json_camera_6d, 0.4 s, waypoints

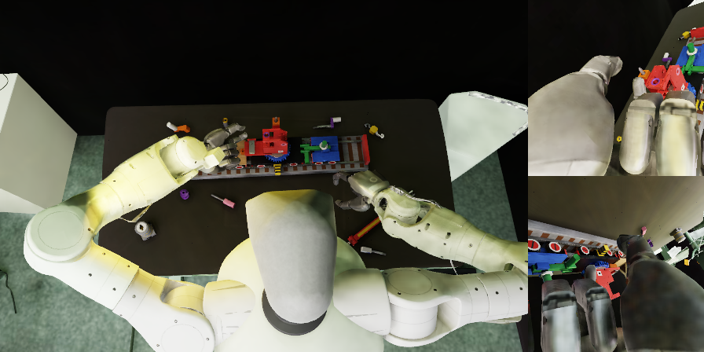R 222 50 1189, -50 25 83, 1 96 -28, 45, tips -35 -69 202, -32 -123 202, -15 -76 99, 4 -80 92, 22 -87 79. L -56 -120 1096, 83 -53 16, 10 43 90, 26, tips -34 87 194, -32 120 193, -12 79 97, 5 80 91, 24 86 80. Camera 1301, -1 -32 -95
{"right": {"position": [0.222, 0.050, 1.189], "rotation": [0.866, 0.131, 0.483, 0.012, 0.959, -0.283], "gripper": 0.045, "thumb": [-0.035, -0.069, 0.202], "index": [-0.032, -0.123, 0.202], "middle": [-0.015, -0.076, 0.099], "ring": [0.004, -0.080, 0.092], "little": [0.022, -0.087, 0.079]}, "left": {"position": [-0.056, -0.120, 1.096], "rotation": [0.544, 0.729, -0.414, 0.100, 0.434, 0.895], "gripper": 0.026, "thumb": [-0.034, 0.087, 0.194], "index": [-0.032, 0.120, 0.193], "middle": [-0.012, 0.079, 0.097], "ring": [0.005, 0.080, 0.091], "little": [0.024, 0.086, 0.080]}}

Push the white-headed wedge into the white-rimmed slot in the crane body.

{"right": {"position": [0.242, 0.077, 1.191], "rotation": [0.878, 0.135, 0.459, 0.000, 0.959, -0.282], "gripper": 0.044, "thumb": [-0.035, -0.069, 0.202], "index": [-0.033, -0.123, 0.202], "middle": [-0.015, -0.076, 0.100], "ring": [0.004, -0.080, 0.092], "little": [0.022, -0.087, 0.079]}, "left": {"position": [-0.056, -0.120, 1.096], "rotation": [0.545, 0.729, -0.415, 0.100, 0.435, 0.895], "gripper": 0.029, "thumb": [-0.034, 0.087, 0.194], "index": [-0.032, 0.119, 0.193], "middle": [-0.012, 0.079, 0.097], "ring": [0.005, 0.080, 0.091], "little": [0.024, 0.086, 0.080]}}
